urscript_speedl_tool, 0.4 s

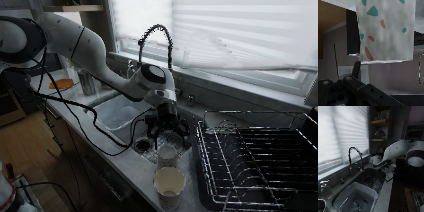R 27 417 390, 5 43 -90, 100 -4 3, 88. Camera 537, -1 53 85, 100 3 0

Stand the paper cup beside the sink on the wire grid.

speedl(in_tool([-0.002, -0.001, -0.005, 0.00, 0.72, -0.01]), a=5)
rq_move(0)
